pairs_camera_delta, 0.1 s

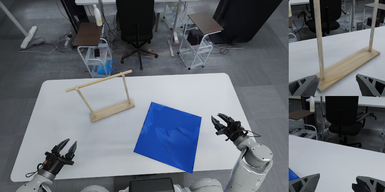R 408 119 816, -39 -62 68, 92 -34 21, 39. L -386 245 759, 29 -64 72, 95 27 -15, 39. Camera 1033, 0 -47 -88

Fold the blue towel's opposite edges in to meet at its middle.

R: position x=-1 y=+2 z=+5 rotation rx=-2.1 ry=+0.5 rz=+0.3 grip=-1 | L: position x=+12 y=-5 z=+10 rotation rx=-3.3 ry=-0.2 rz=+1.2 grip=-1
